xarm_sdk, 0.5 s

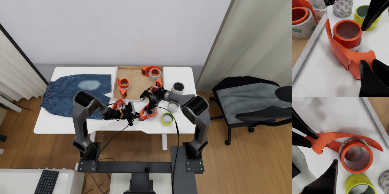R 279 -71 116, 10 13 -99, 81 -59 1, 95. L 223 24 87, 19 -78 -59, -97 -24 1, 12. Camera -163 -19 1061, 48 -1 -88, 0 -100 1
right.set_servo_cartesian([278.6, -71.2, 115.8, 179.6, -9.6, 54.2])
right.set_gripper_position(811)
left.set_servo_cartesian([222.8, 24.4, 87.3, 179.4, -53.8, -75.6])
left.set_gripper_position(104)

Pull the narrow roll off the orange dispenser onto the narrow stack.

right.set_servo_cartesian([273.2, -72.9, 107.6, 180.0, -8.5, 54.3])
left.set_servo_cartesian([223.5, 26.1, 82.3, 180.0, -53.7, -75.9])
left.set_gripper_position(102)
